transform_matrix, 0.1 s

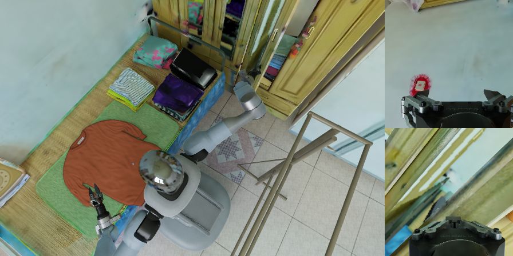R -23 -1016 334, -4 -97 -23, -72 -13 68, 0. L 414 232 305, 75 -54 38, 31 -22 -93, 102. Camera -170 87 1613, 21 -32 -92, -84 -54 0
right matrix: 0.694 -0.719 -0.040 -0.023 -0.194 -0.133 -0.972 -1.016 0.693 0.683 -0.232 0.334; gripper: 0.000
left matrix: -0.582 0.310 0.751 0.414 -0.813 -0.219 -0.540 0.232 -0.003 -0.925 0.380 0.305; gripper: 0.102

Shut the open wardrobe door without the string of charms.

right matrix: 0.692 -0.719 -0.057 -0.049 -0.200 -0.115 -0.973 -1.043 0.693 0.685 -0.224 0.338
left matrix: -0.582 0.310 0.752 0.414 -0.813 -0.217 -0.540 0.232 -0.004 -0.925 0.379 0.305; gripper: 0.103
